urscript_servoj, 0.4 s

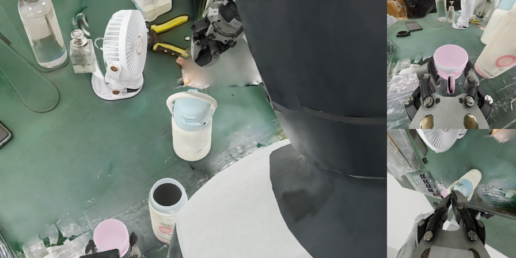R joints -2 -51 5 -86 44 43 48, 480 -53 242, 10 57 -82, -14 -80 -58, 0. L joints 90 -45 -18 -93 29 38 56, 276 196 44, 97 -17 -15, -17 -98 5, 63. Camera -129 202 1080, 48 -20 -86, -38 -92 0
servoj([-0.0364, -0.8922, 0.0857, -1.4925, 0.7653, 0.7469, 0.8391]) # right
rq_move(255) # right
servoj([1.5639, -0.7838, -0.3123, -1.6317, 0.4985, 0.6617, 0.9772]) # left
rq_move(121) # left

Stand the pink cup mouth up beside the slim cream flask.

servoj([-0.0356, -0.8920, 0.0843, -1.4925, 0.7667, 0.7461, 0.8383]) # right
servoj([1.5629, -0.7965, -0.3133, -1.6087, 0.4993, 0.6527, 0.9846]) # left
rq_move(207) # left
